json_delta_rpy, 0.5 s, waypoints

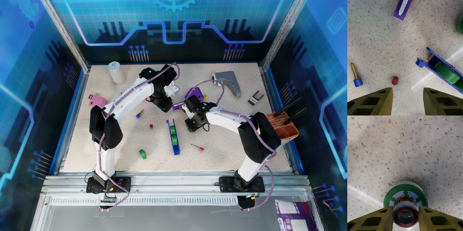R 292 -93 47, 26 16 -95, 53 -85 0, 23. L 331 52 166, 12 -10 -99, -68 -74 -1, 30. Camera -164 -8 951, 49 1 -87, 0 -100 -2

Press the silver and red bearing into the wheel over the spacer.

{"right": {"position": {"x": 1.2, "y": 1.3, "z": -3.5}, "grip": 0.12}, "left": {"position": {"x": 0.0, "y": 0.0, "z": -0.1}}}
